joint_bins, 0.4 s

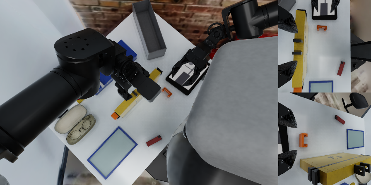R joints 65 -86 -21 -132 -25 6 35, 194 -170 93, -3 69 -73, 100 1 -3, 54. L joints 63 155 58 -114 19 -13 -61, 280 4 218, -25 -7 -97, -2 100 -7, 66. Camera 183 100 854, 13 -14 -98, -72 -69 0

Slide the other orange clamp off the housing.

121 154 100 95 127 168 158 148 124 99 124 95 114 135 152 187
